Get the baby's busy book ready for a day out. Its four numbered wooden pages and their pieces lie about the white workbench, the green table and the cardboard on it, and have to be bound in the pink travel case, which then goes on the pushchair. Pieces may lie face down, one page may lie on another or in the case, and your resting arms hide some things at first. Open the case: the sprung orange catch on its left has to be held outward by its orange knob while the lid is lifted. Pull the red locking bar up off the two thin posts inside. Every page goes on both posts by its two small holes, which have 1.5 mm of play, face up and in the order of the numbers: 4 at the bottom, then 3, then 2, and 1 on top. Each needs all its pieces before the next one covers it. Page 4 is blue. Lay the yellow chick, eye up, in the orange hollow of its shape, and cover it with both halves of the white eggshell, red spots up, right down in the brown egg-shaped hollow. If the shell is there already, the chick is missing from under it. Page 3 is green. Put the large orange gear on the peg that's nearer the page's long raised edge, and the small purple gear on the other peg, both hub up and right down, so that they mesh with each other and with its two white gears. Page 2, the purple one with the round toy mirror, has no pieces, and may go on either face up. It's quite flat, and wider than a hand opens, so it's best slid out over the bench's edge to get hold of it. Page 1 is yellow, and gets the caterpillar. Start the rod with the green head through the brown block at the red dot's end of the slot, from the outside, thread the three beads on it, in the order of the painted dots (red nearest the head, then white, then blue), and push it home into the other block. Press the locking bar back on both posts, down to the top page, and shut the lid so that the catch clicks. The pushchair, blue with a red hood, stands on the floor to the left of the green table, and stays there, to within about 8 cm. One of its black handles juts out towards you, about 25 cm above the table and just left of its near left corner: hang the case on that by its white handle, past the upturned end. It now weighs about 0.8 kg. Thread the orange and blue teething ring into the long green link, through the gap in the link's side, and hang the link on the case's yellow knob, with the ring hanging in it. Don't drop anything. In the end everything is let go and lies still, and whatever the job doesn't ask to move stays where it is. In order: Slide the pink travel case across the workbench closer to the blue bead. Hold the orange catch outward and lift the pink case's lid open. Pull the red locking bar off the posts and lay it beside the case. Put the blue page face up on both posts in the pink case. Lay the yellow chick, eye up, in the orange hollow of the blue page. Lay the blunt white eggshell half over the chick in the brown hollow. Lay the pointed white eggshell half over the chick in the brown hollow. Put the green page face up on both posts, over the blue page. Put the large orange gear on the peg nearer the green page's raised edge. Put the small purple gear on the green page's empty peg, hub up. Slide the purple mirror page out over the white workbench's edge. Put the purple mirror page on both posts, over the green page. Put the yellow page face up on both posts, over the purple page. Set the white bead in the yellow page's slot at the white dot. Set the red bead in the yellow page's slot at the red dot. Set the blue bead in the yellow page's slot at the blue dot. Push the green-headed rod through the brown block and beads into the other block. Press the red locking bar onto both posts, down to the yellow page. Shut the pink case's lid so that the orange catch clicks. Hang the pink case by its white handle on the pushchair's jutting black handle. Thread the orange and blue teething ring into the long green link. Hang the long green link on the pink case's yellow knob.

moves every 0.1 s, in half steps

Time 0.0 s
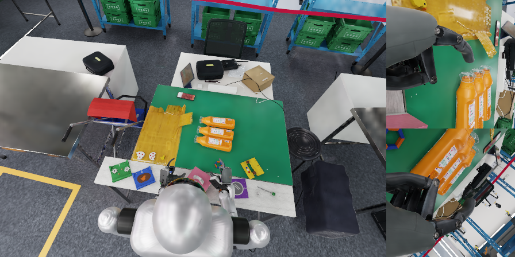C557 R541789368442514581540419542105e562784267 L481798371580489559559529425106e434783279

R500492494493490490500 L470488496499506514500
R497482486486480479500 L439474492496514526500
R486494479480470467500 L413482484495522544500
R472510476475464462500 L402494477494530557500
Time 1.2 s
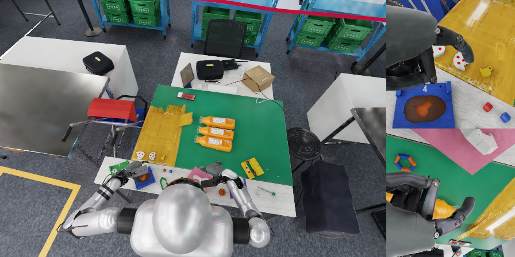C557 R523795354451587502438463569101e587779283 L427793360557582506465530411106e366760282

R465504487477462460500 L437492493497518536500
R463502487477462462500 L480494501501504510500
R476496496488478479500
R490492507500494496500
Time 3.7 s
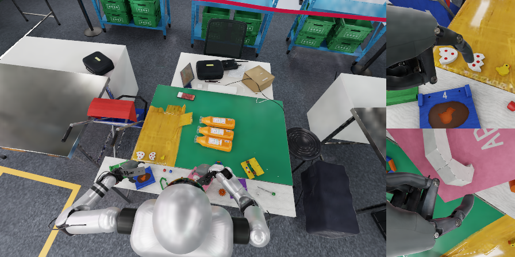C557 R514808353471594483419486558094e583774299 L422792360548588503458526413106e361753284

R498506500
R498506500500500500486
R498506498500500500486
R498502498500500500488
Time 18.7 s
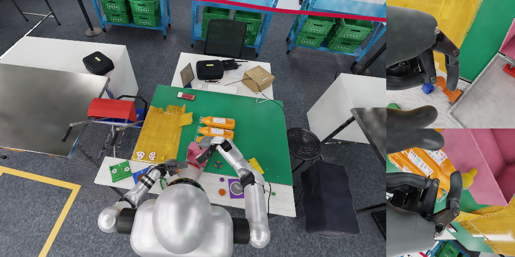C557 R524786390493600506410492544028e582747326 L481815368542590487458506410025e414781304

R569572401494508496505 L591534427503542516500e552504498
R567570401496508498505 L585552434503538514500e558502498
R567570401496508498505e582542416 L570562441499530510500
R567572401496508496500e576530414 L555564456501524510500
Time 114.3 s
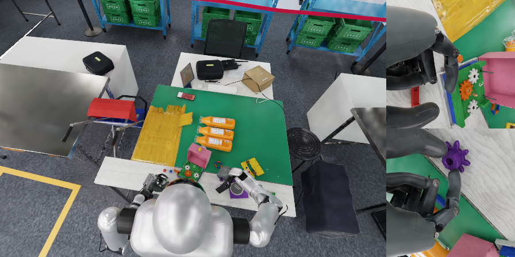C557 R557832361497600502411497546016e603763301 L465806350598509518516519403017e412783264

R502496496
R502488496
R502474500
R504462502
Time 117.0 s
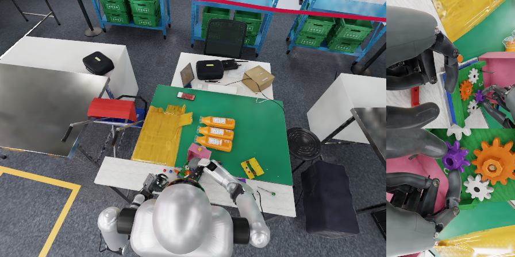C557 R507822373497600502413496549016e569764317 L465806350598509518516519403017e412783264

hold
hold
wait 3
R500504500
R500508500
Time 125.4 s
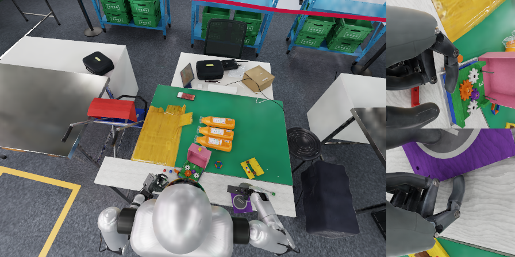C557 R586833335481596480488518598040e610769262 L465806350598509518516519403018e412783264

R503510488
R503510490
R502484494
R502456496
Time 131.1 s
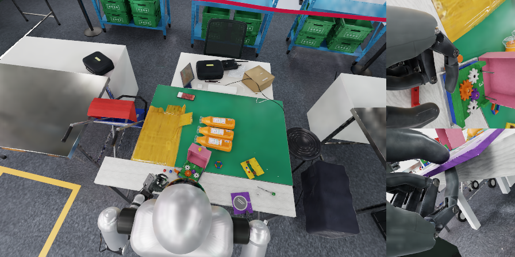C557 R593836308492500600499600500005e565772227 L465806350598509518516519403018e412783264

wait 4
R495482508
R491462515
R462450533504482496498
R437450545504466494498
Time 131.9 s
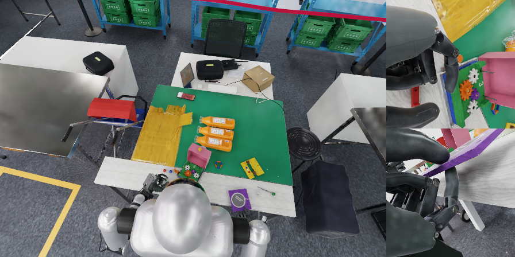C557 R587829313484500599501600500005e565772226 L465806350598509518516519403018e412783264

R426448554503458492498
R424448556505456490498
R422450560505456490498e570506519
R422454560505456492498e581510532
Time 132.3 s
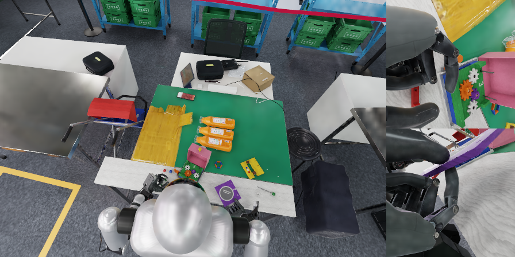C557 R570819324454499589505600503005e573773229 L465806350598509518516519403018e412783264

R422462562505458490498
R421468568505462490498
R417474572506468494498
R419482576506470494498e539526595
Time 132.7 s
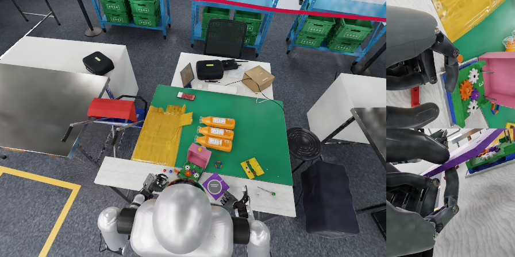C557 R555814335435501576509599507005e581777240 L465806350598509518516519403018e412783264

R419492576504472494498e526524604
R423496578506476494498
R419500578506478496498
R415500578504478496498
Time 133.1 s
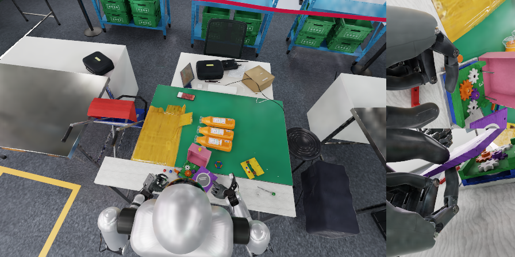C557 R538815350422502563511599510005e583782261 L465806350598509518516519403018e412783264

R416500580504478496498
R416500580504480496498
R425504570504482498498
R434510559504484498498
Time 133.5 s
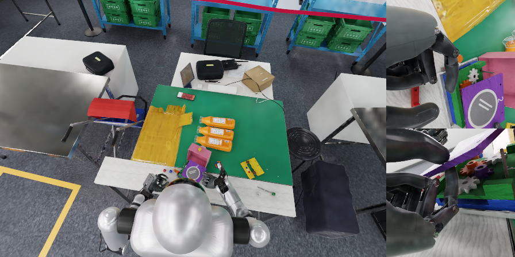C557 R520817366413504549513598514005e576782283 L465806350598509518516519403018e412783264

R464508533502490498498
R487498513e500494522
hold
hold
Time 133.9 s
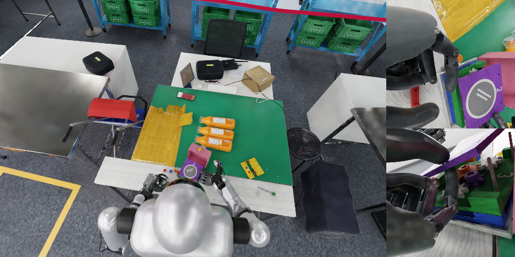C557 R516818369412504547512598515005e574780289 L465806350598509518516519403018e412783264

hold
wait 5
R500504502
R502506504502500502498
R500506504
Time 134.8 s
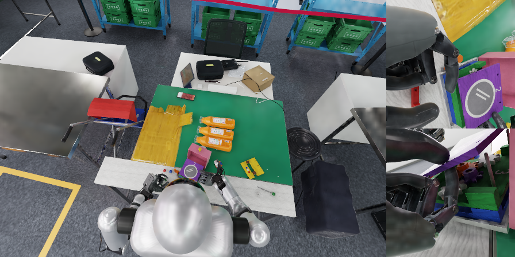C557 R517819369412504547512598516005e574780289 L465806350598509518516519403018e412783264

R500506504
R498504504502500502498
R498500504
hold
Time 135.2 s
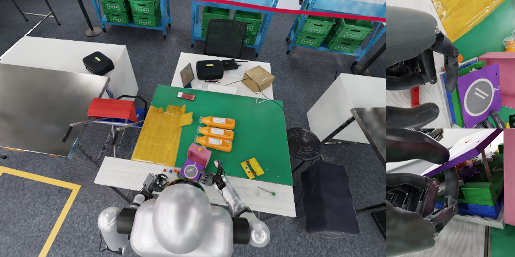C557 R517820370412503547512598516005e574780289 L465806350598509518516519403018e412783264

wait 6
R498498500
R496496498
R498498498
R498502498502500500498
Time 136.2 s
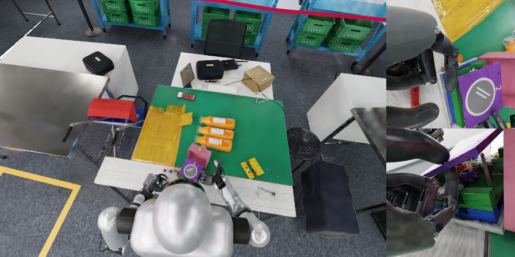C557 R517819370412502547511598517005e574780289 L465806350598509518516519403018e412783264

R500504498
R500504498
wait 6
R500502498
R500502498
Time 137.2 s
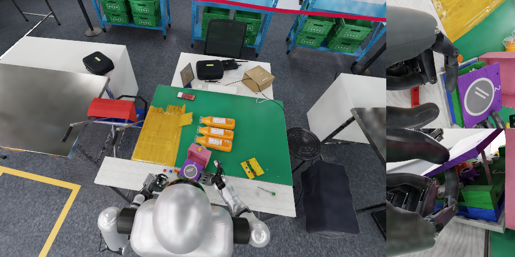C557 R517820369412502547512598517005e574780289 L465806350598509518516519403018e412783264

R500502498
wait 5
R502504500
R502510500
R500512500
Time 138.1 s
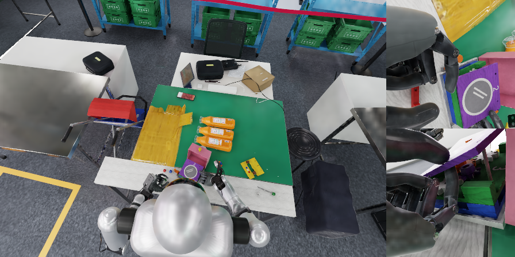C557 R517821369412502547511598518005e574780289 L465806350598509518516519403018e412783264

R500510500
R500508498
R500506498
R500506498
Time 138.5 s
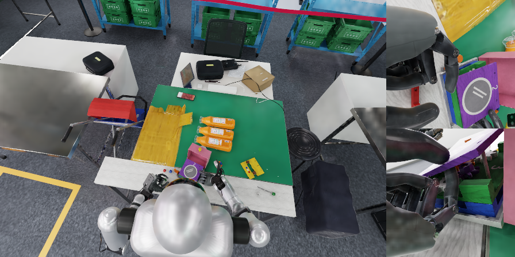C557 R517821370412501547511598518005e573780289 L465806350598509518516519403018e412783264

R500506498
R500504498
R500504498
R500504498
R500504498
R500504498
R500504498
R500510498
R500516498
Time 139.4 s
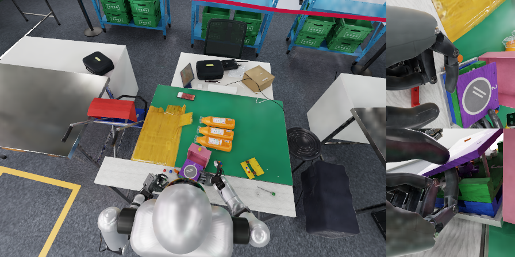C557 R517822370412501547511598519005e573780289 L465806350598509518516519403018e412783264

R502514498
R504512496
R504512494496500498514
R504512494496500498509
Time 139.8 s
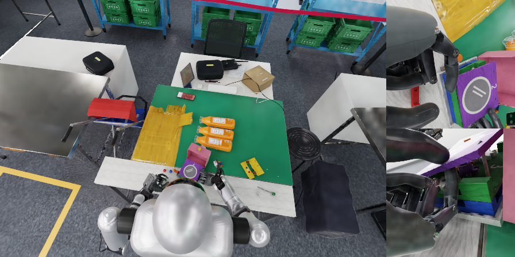C557 R517823370412501547511598518007e573780290 L465806350598509518516519403018e412783264

R504512496
hold
hold
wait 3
R508500495
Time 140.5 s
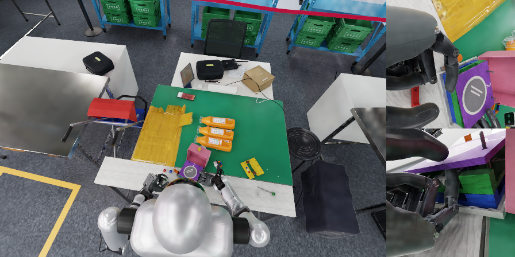C557 R517823369412502547511598517009e573780289 L465806350598509518516519403018e412783264

R517500491
R521502488
R521502488
R525500486
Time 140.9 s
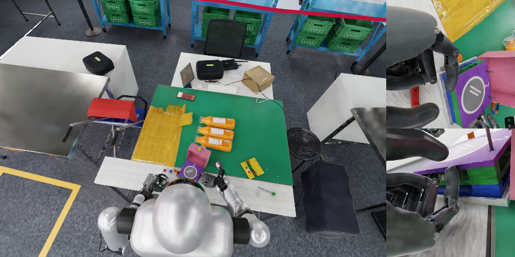C557 R520824368412502547511598517009e576781287 L465806350598509518516519403018e412783264

R531500482
R535502479
R537502479
R521502488
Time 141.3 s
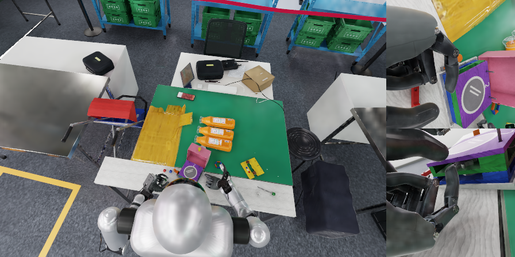C557 R528823364412502547512598517009e581781283 L465806350598509518516519403018e412783264

R508502495
hold
hold
R518480495504494496500
R537460489507488489500
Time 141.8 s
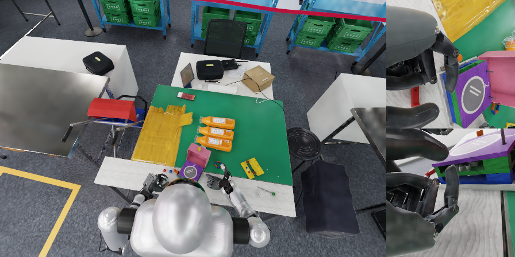C557 R530821363410503544513597519009e585779283 L465806350598509518516519403018e412783264

R566476497516474471505
R585496506525460456505
R597500515531458452506
R595502513531458452505
